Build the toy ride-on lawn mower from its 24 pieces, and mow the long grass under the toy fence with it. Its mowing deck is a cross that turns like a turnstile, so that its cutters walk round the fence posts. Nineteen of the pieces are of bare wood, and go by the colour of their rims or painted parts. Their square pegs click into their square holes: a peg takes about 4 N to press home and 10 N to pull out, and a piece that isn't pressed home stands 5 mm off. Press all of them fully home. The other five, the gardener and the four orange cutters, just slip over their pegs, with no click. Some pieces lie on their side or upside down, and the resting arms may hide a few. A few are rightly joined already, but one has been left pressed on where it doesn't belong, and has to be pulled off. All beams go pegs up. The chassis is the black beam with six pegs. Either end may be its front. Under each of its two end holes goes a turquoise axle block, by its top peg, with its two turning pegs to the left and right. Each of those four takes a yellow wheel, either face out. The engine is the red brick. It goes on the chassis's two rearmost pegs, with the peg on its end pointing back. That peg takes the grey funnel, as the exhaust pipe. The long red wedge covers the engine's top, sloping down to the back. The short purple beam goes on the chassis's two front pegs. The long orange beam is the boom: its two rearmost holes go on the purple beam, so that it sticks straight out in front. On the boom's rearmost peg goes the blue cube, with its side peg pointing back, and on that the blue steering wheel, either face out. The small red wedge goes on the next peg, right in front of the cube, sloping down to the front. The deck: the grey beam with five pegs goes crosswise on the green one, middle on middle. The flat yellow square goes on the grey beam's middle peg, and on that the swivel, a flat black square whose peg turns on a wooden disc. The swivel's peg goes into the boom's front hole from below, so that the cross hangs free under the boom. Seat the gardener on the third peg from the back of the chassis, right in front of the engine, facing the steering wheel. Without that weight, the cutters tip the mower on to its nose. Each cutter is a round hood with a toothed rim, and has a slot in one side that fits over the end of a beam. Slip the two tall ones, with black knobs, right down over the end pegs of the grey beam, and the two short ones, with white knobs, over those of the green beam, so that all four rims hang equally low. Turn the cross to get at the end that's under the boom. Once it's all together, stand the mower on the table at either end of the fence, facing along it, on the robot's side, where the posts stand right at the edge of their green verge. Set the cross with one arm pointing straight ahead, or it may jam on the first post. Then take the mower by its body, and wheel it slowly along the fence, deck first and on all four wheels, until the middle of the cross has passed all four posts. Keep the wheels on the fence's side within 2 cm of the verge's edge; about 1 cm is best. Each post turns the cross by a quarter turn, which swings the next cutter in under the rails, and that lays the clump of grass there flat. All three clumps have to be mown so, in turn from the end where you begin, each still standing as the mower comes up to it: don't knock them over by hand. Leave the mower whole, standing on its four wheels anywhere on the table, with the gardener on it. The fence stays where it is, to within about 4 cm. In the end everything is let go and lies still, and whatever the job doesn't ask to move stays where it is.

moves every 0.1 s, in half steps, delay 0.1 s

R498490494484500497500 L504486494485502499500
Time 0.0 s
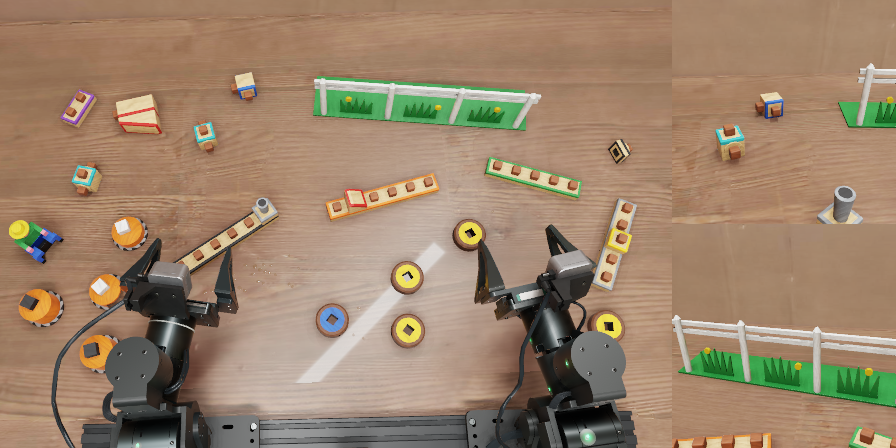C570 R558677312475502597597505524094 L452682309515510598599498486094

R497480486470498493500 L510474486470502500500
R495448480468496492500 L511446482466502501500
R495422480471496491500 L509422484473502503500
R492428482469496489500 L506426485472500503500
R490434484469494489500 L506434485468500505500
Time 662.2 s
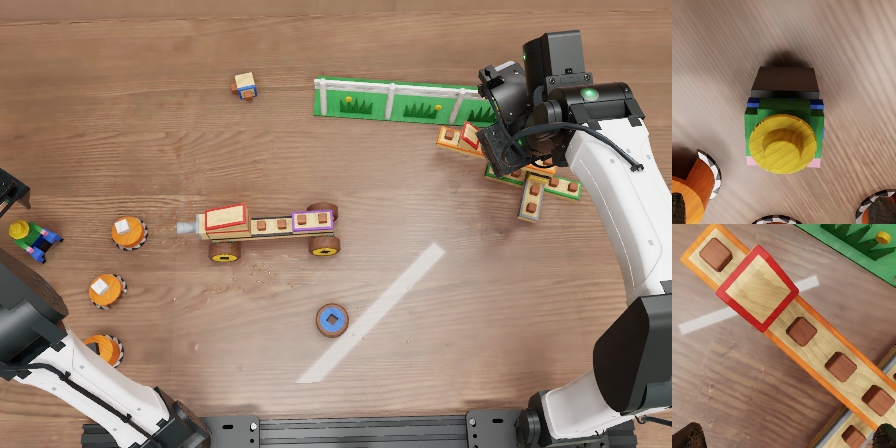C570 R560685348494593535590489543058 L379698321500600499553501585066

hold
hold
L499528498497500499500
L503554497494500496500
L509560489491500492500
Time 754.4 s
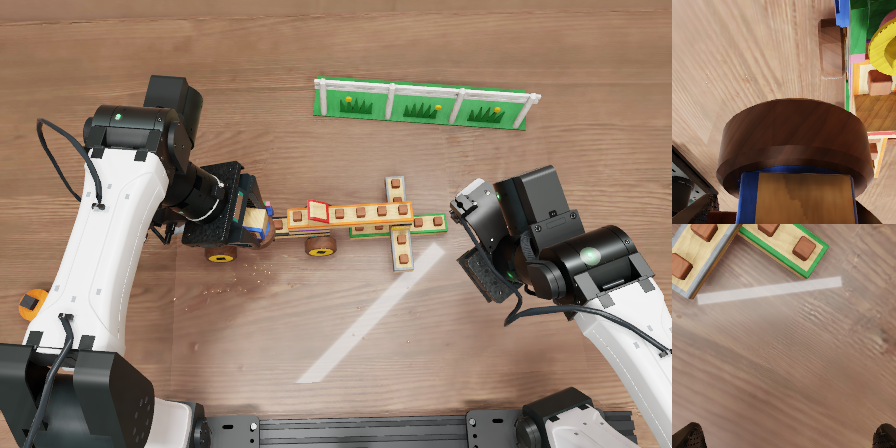C570 R550685308487593533578489561058 L472678315550586495507501600042

L453486541504478499490
L452486538504478499490
L445484542504474501490
L428486550504470501490
L447488537502478499490
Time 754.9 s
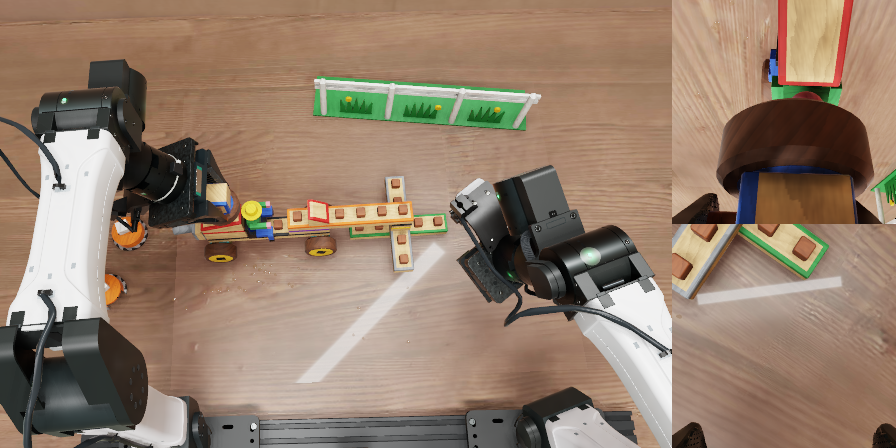C570 R550685308487593533578489561058 L459677323550586504490501600042

L445488536502478499490
L437486538504476501490
L424484543504472501490
L445486531502478499490
L444488528502480499490
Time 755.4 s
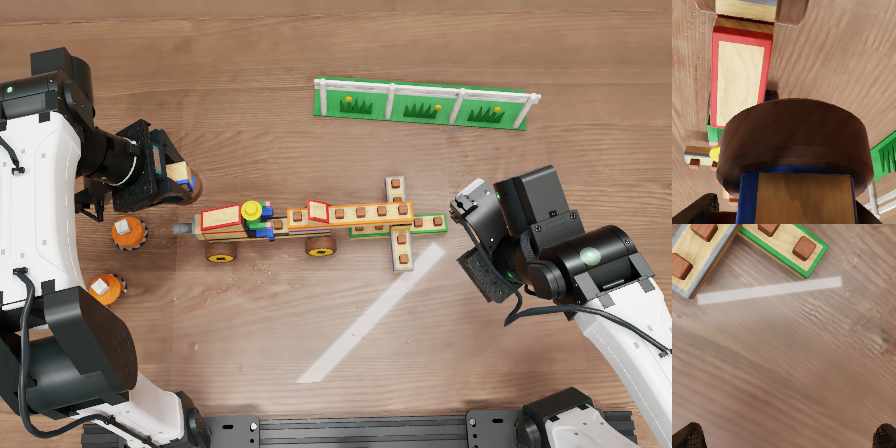C570 R550685308487593533578489561058 L447678330549586513475500597042

L436486528502478499490
L419486534502474499490
L441486526502480499490
L441488524502480499490
L434486524502480499490
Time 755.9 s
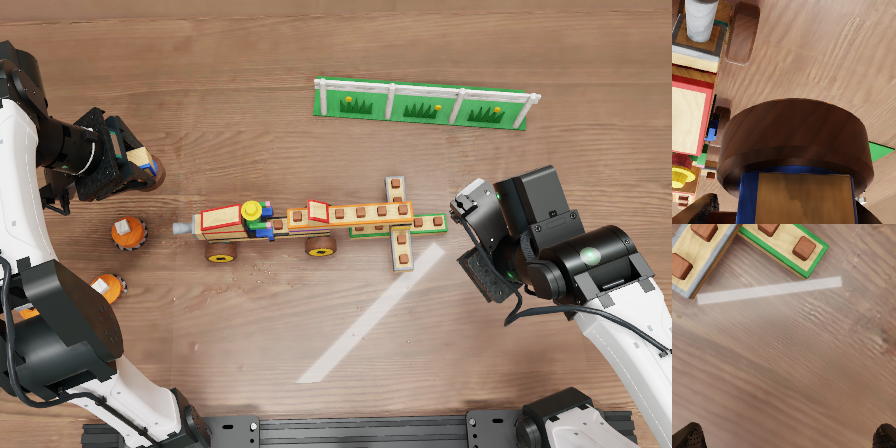C570 R550685308487593533578489561058 L434678335547586518463500593042

L416486526503474501490
L439490519502480499490
L440488516502482499490
L432486517503480501490
L414486521503476501490
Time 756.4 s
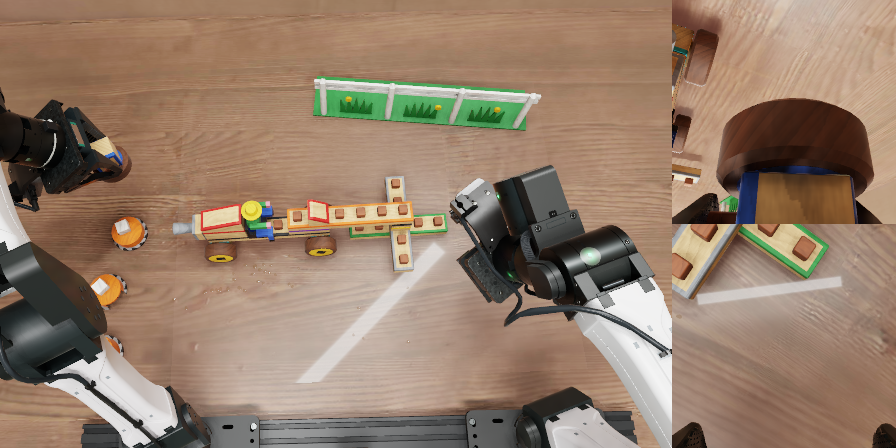C570 R550685308487593533578489561058 L420677339544586525451500587042

L437490513502482499490
L437490513505484502490
L430488511508482504490
L412486513510478505490
L433490508508482504490
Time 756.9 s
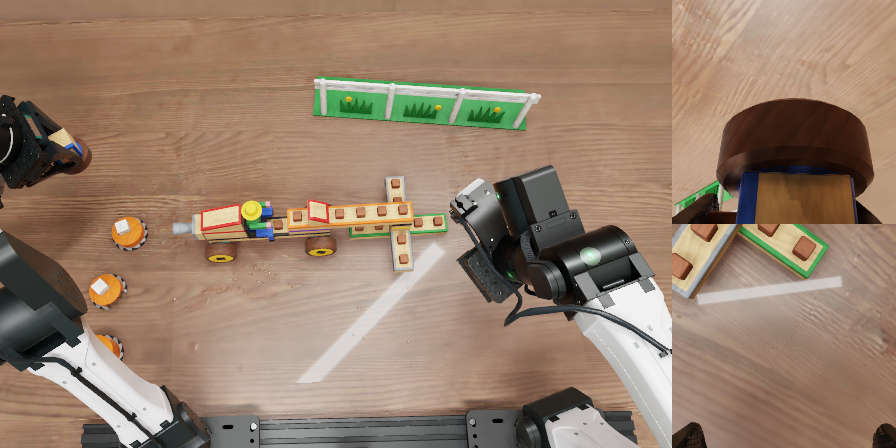C570 R550685308487593533578489561058 L405677341539586532441496581042

L435492507508484506490
L429488509509482508490
L410486509511478509490
L430490505508482506490
L431492502508484506490
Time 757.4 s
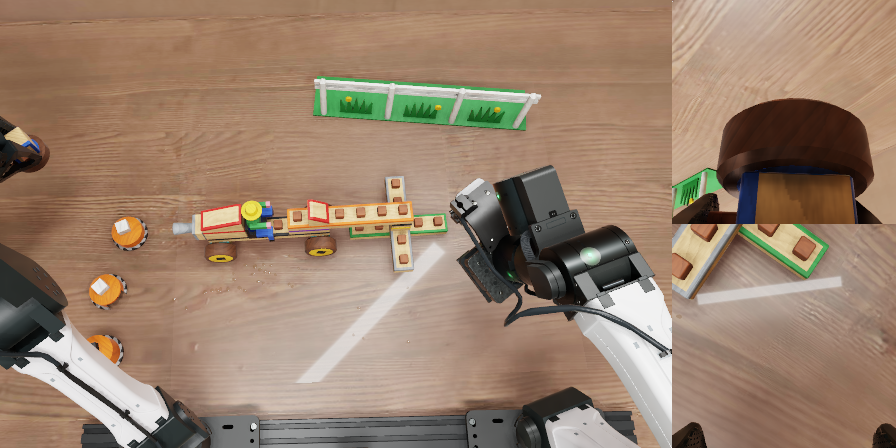C570 R550685308487593533578489561058 L391677341532586540432492573042

L425490502509484508490
L408488502512480511490
L430490499509484508490
L435504497506484504490
L432516498503484503490
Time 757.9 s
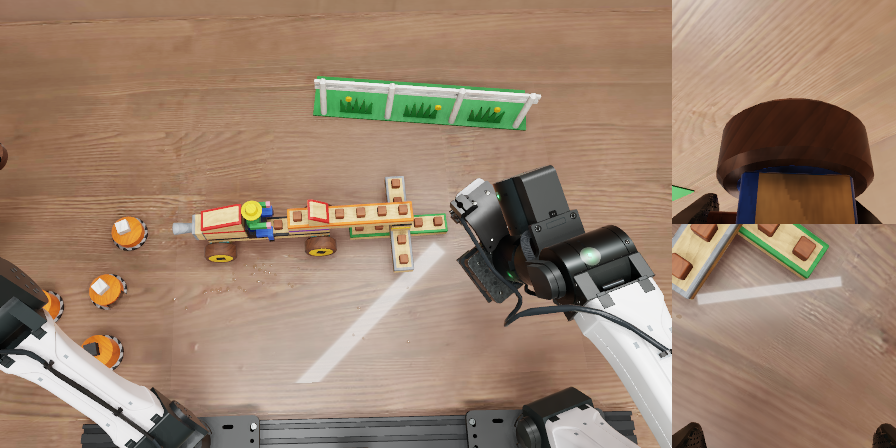C570 R550685308487593533578489561058 L378677341525585546426486566042

L423526497503482501490
L439548495499484496490
L463564498495490491490
L485574499491494486490
L494562496491494486490
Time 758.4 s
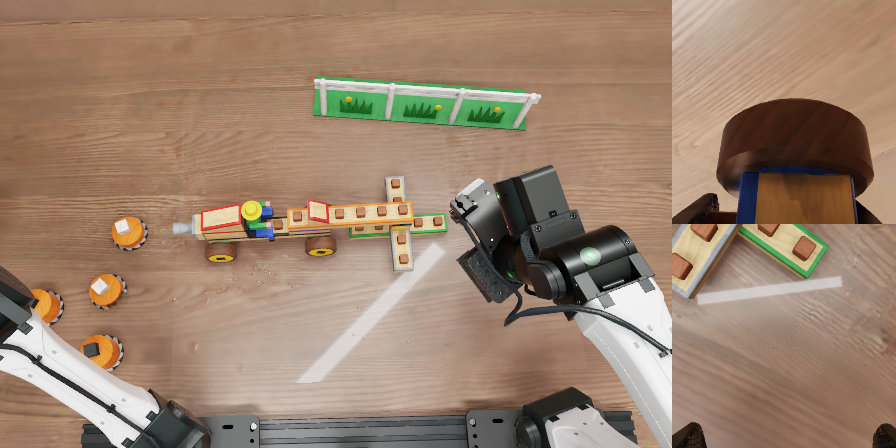C570 R550685308487593533578489561058 L368687341523586546422488561042

L496568495489494487490
L496572495492494488490
L496580495489494487490
L499570492489494487490
L498562494493496492490
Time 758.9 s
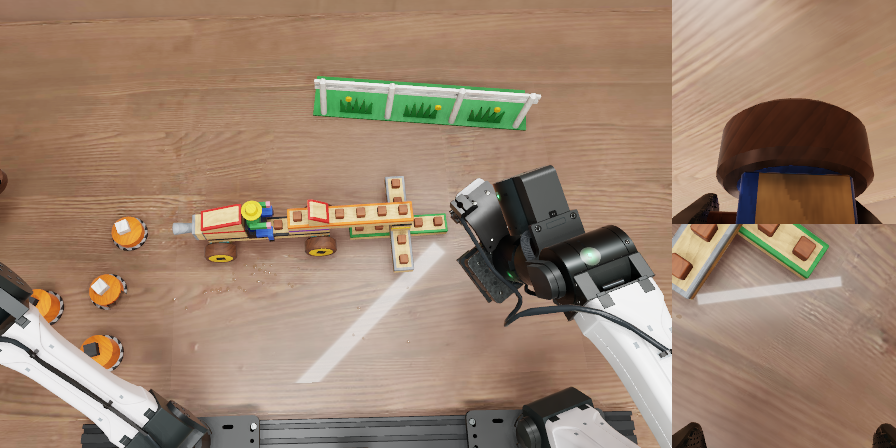C570 R550685308487593533578489561058 L368702341529586541420498560042

L496550495497496497490
L497546492497496497490
L501540491496496495490
L499530492497496497490
L497526492497496497490
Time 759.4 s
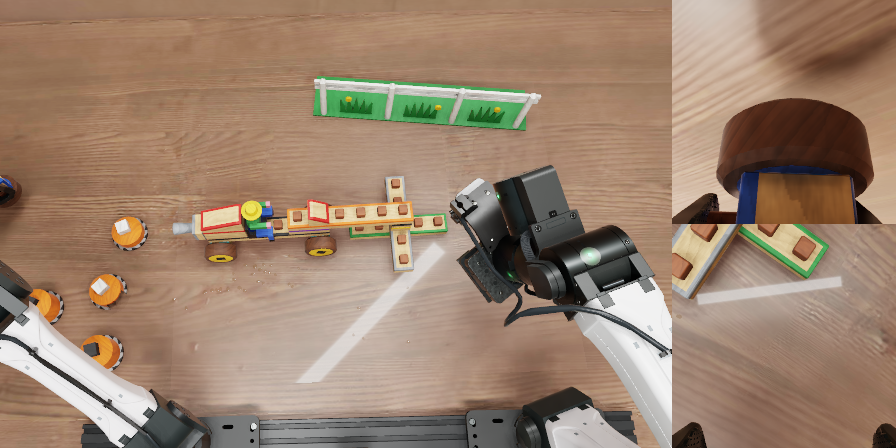C570 R550685308487593533578489561058 L368710341529586541420498560042

L497526492497496497490
L497526492
L499528492497496497490
L499528492497496497490
L499524492497496497490
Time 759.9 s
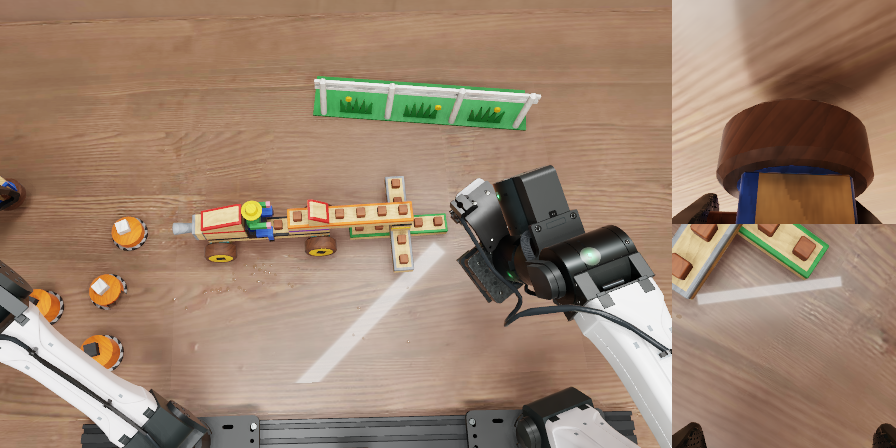C570 R550685308487593533578489561058 L368713341529586542420498560042

L497518492497496497490
L497512492497496497490
L497512492497496497490
L497512492497496497490
L497512492497496497490
L497510492
L498506494
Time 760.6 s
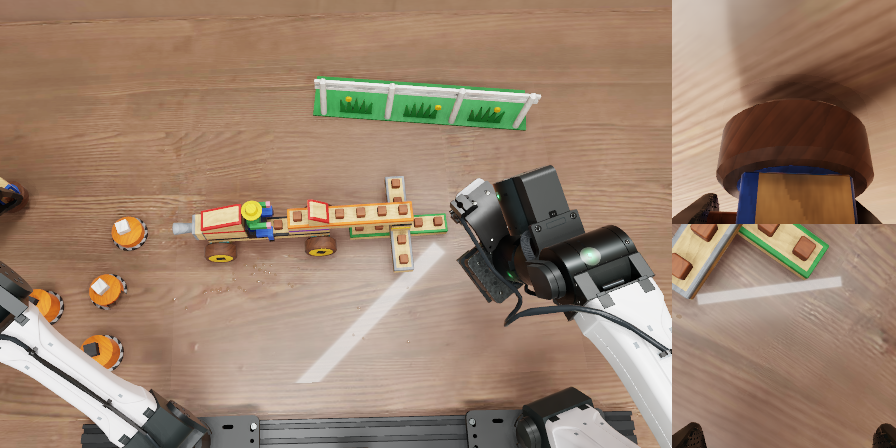C570 R550685308487593533578489561058 L368715341530586541419499559042

L499504496
hold
hold
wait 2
L506512500497500499490
L512524498496502495490
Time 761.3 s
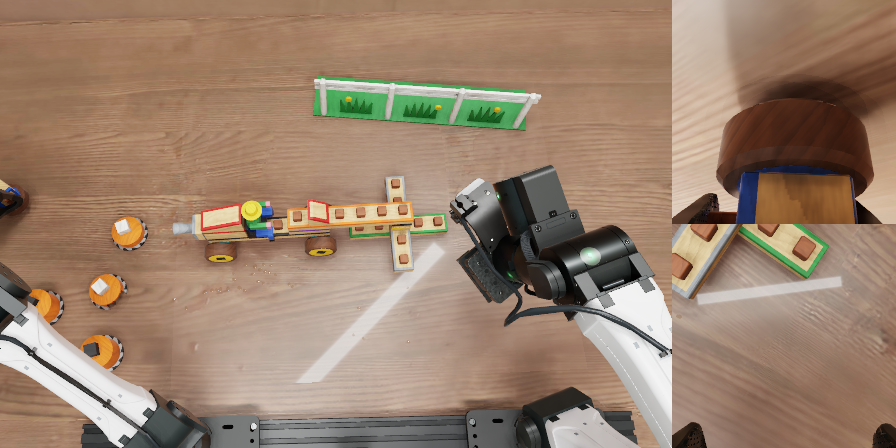C570 R550685308487593533578489561058 L367716340530586541419500559042

L512524498
L508520499497502499490
L502506506501502502490
L497500510502502506490
L498500507502502506528
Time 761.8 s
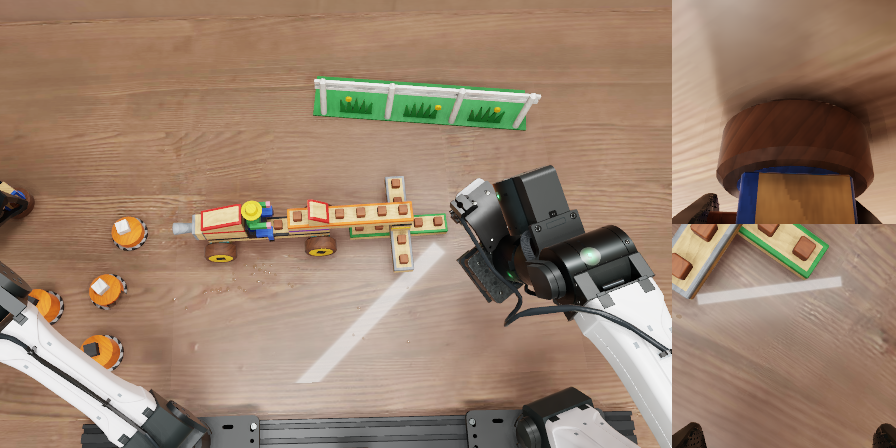C570 R550685308487593533578489561058 L368718340531586541419502558042

L499500504501502504528
L503500501499502503523
L504498501
L503496501
L503496501
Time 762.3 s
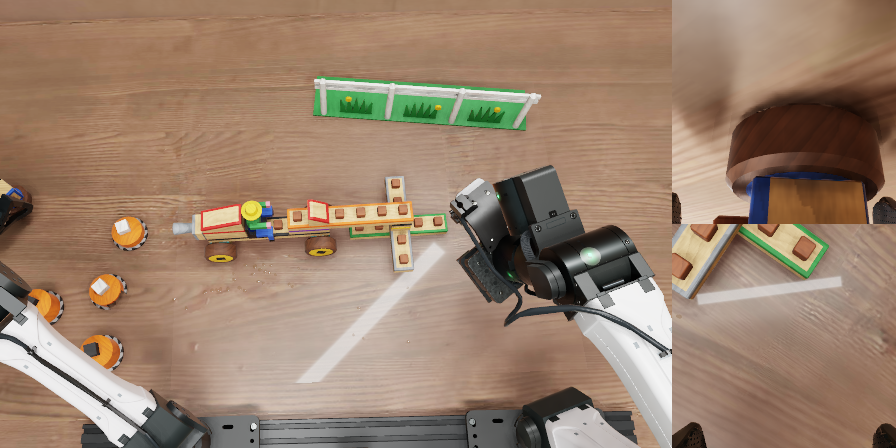C570 R550685308487593533578489561058 L367719341530586541419501558069

L503494503
L501494502
L488476496501498504500
L476458491504496507500
L473442488505498509500
L468426481505498509500
L468414479507504515500
L473410482510512522500
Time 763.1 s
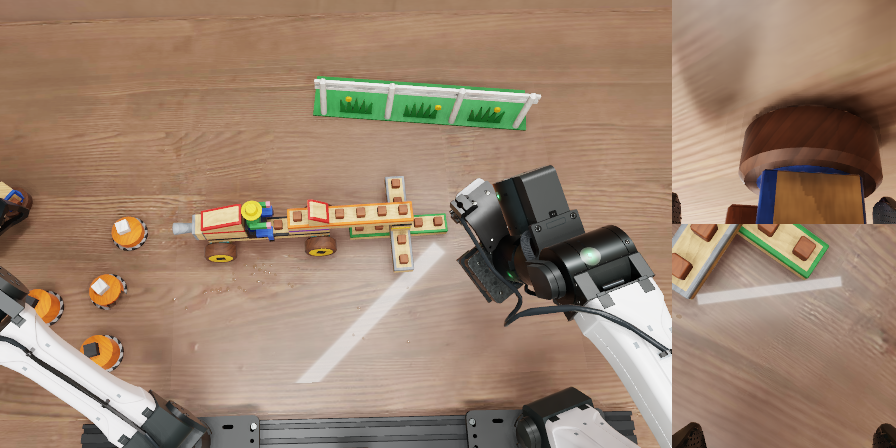C570 R550685308487593533578489561058 L366716337531587538418504557069

L483412493512522534500
L489414504515530544500
L499428503512532549500
L505448496510534547500
L516464497505536545500
